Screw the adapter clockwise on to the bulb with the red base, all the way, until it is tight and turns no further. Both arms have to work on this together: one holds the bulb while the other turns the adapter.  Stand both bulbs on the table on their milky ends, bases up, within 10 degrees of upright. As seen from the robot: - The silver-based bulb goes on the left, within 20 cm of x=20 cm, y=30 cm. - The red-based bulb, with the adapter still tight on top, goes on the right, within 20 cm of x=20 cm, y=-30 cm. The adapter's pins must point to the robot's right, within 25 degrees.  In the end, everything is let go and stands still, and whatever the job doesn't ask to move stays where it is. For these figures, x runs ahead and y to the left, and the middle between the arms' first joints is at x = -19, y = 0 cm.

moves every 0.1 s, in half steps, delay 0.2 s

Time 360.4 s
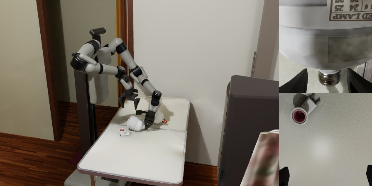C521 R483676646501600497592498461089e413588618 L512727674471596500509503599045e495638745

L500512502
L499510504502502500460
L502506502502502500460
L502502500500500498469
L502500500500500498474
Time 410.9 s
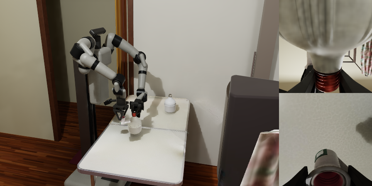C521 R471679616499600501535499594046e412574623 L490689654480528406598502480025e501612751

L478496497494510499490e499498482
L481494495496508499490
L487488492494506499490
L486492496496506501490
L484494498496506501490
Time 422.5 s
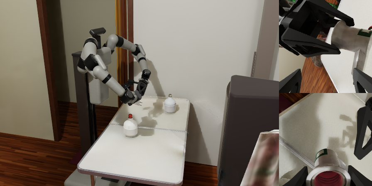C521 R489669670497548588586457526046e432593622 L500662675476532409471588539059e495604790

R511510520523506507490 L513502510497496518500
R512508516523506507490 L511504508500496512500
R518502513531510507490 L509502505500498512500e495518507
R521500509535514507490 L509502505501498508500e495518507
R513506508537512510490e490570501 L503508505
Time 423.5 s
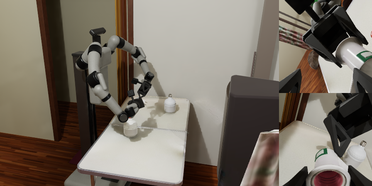C521 R498670673514500599592463487046e433618623 L505661676475525407457583534059e495609791

R512486486514510500490 L499508506
R513484484512510498490e480520497 L499508504
R503492492510504499490e480524497
R494506499512502504490
R490510502508498503490
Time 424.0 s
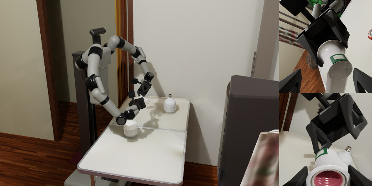C521 R502666668522488597590463475046e430622623 L504662677474526407456583535059e495609792

R498498498508500501490
R503494496508502501490
R503492496510504501490
R498500498510502501490
R499498496510502501490e482522501 Le497510504
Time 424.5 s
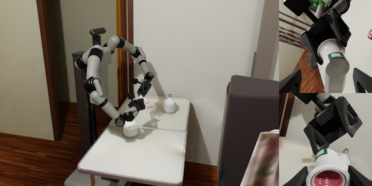C521 R501666667524482595590466471046e428626623 L504662677474526407456583535059e495609792

R501496496508502501490e482522501 Le497510504
R496500497508502501490
R494504497510502503490
R498500500508500501490
hold
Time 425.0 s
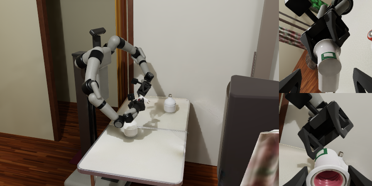C521 R501666665528475593589469465046e425629623 L504662677474526407456582535059e494610792

hold
R497500504
hold
hold
hold
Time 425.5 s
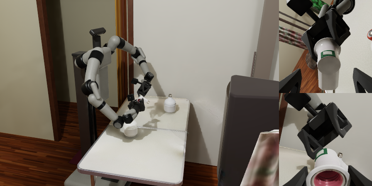C521 R501666665528474593589470465046e424630624 L504662677474526407456582535059e494610792

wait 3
L499504494500500502500
L498506488499500506500
L496508483499498506500
L495504479499498508500
L497504479499498508500
L499504482499498506500
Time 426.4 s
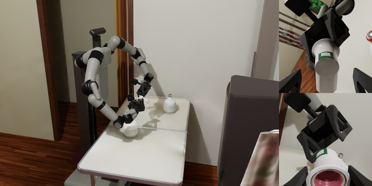C521 R501666665527474593589470465046e424630624 L503663675474525407454581535059e495612791

L500504484501496506500
L500502486
L498502488
L496502485
L496504485
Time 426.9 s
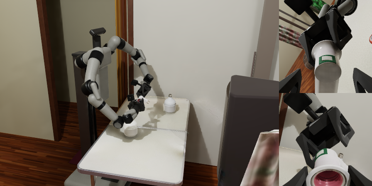C521 R501666665527474593589470465046e424630624 L503664673474525407451580535059e495614790

L496506485
L498504488
L498504488499500504500
L498504488
L498502488
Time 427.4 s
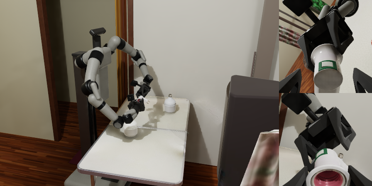C521 R501666665527474593589470465046e424630624 L502665670474525407451580535059e496615788

L498500488
L500502486
L500502486
L499500490500498502491
L501500494500498502491
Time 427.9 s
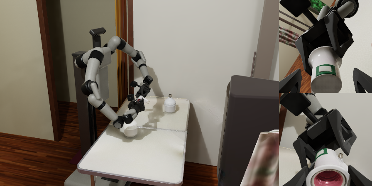C521 R501666665527474593589470465046e424630624 L501666668473525407450579535059e496616787

L501500496500498502482
L501500496500498502482
L501500496500498502482
L499498496500500502482
L499498496500500502482
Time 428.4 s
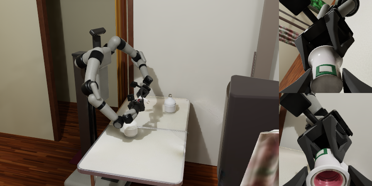C521 R501666665527474593589470465046e424630624 L502666668474525407450579535032e496617787

L499496496500500502491
L499496496498500502491
L500498498498500502491
hold
hold
